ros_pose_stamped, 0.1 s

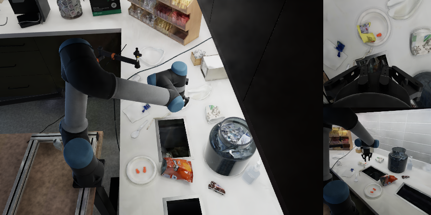R 454 331 109, 0 1 -100, 96 -26 0, 36. Camera 327 -510 1128, 4 64 -77, 100 -4 1
pose: {position: {x: 0.4545, y: 0.3310, z: 0.1094}, orientation: {x: -0.795, y: -0.607, z: -0.002, w: 0.002}}
gripper: {position: 0.0364}

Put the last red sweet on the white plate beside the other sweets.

pose: {position: {x: 0.4875, y: 0.4120, z: 0.0676}, orientation: {x: -0.720, y: -0.694, z: -0.001, w: 0.002}}
gripper: {position: 0.0362}
